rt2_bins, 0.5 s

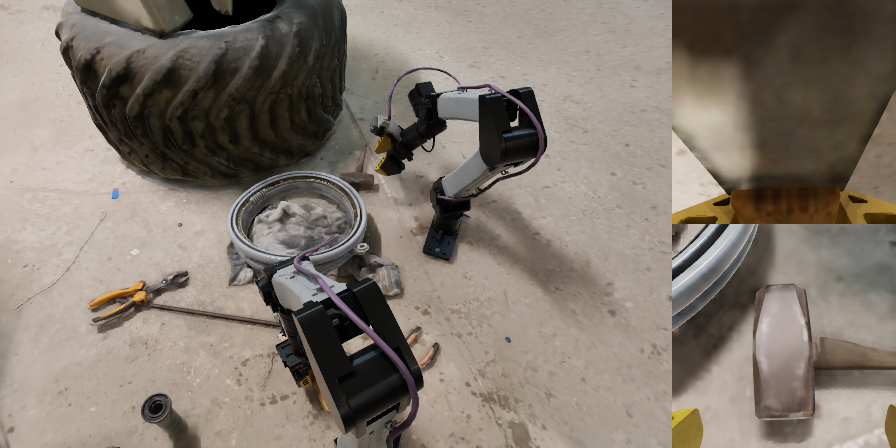R 214 -388 98, 68 24 -70, 31 -95 -3, 74. L 143 179 42, -26 19 -95, -62 -78 2, 32. Camera 8 420 799, 25 -60 -76, -92 -38 0

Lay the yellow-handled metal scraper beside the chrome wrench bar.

0 129 126 122 125 128 130 51 128 127 123 127 128 128 255
